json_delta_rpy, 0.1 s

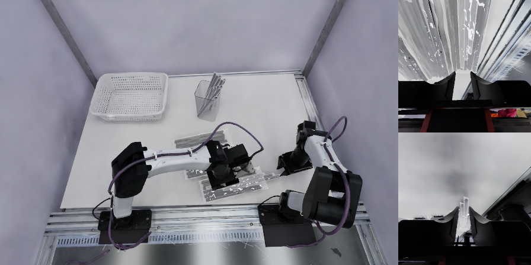R 160 -318 54, 0 -1 -100, -98 -21 0, 25. L 115 -46 80, 6 -16 -98, -97 -23 -3, 40. Camera -186 -9 937, 52 2 -85, -3 -100 -4

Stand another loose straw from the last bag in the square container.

{"right": {"rotation": {"roll": 0.2, "pitch": -0.1, "yaw": 0.0}, "grip": 0.31}, "left": {"rotation": {"roll": 0.0, "pitch": 0.2, "yaw": -0.1}}}
